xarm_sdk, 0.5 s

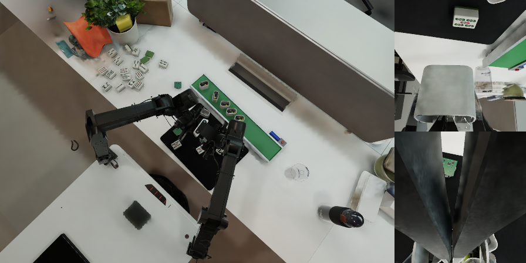R 379 -11 174, -9 60 -79, 99 17 2, 46. L 377 7 195, 10 -72 -69, 99 16 -3, 0. Camera 208 -118 1071, 18 16 -97, 68 -74 0
right.set_servo_cartesian([378.6, -10.6, 173.7, 178.8, -37.4, 100.4])
right.set_gripper_position(447)
left.set_servo_cartesian([377.0, 7.2, 194.7, -177.9, 46.3, 100.5])
left.set_gripper_position(0)

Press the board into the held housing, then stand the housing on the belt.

right.set_servo_cartesian([377.9, -8.6, 175.6, 178.8, -38.4, 100.7])
right.set_gripper_position(336)
left.set_servo_cartesian([376.2, 8.4, 197.3, -179.1, 46.3, 99.8])
